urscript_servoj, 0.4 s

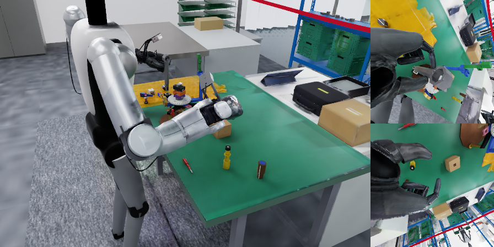R joints -8 -43 2 -99 -1 31 1, 399 -320 245, 13 71 -70, 98 -1 17, 49, tips 79 126 74, 41 142 146, 26 99 68, 2 107 72, -20 113 68. L joints -6 20 -11 -109 19 -15 27, 385 169 258, 11 -97 -23, -99 -10 -5, 21, tips 48 -126 85, 6 -127 145, -8 -97 68, -29 -99 69, -49 -97 67. Camera -161 -1176 768, 38 77 -51, 90 -44 0
servoj([-0.1448, -0.7526, 0.0344, -1.7228, -0.0199, 0.5489, 0.0099]) # right
rq_move(135) # right
set_thumb([0.079, 0.126, 0.074]) # right
set_index([0.041, 0.142, 0.146]) # right
set_middle([0.026, 0.099, 0.068]) # right
set_ring([0.002, 0.107, 0.072]) # right
set_little([-0.020, 0.113, 0.068]) # right
servoj([-0.0996, 0.3443, -0.1901, -1.9016, 0.3293, -0.2643, 0.4635]) # left
rq_move(198) # left
set_thumb([0.048, -0.126, 0.085]) # left
set_index([0.006, -0.127, 0.145]) # left
set_middle([-0.008, -0.097, 0.068]) # left
set_ring([-0.029, -0.099, 0.069]) # left
set_little([-0.049, -0.097, 0.067]) # left

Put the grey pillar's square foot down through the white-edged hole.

rq_move(124) # right
set_thumb([0.079, 0.127, 0.073]) # right
set_index([0.041, 0.141, 0.146]) # right
set_ring([0.002, 0.107, 0.071]) # right
servoj([-0.0933, 0.3333, -0.2236, -1.9111, 0.3690, -0.2165, 0.4703]) # left
rq_move(255) # left
set_index([0.007, -0.127, 0.145]) # left
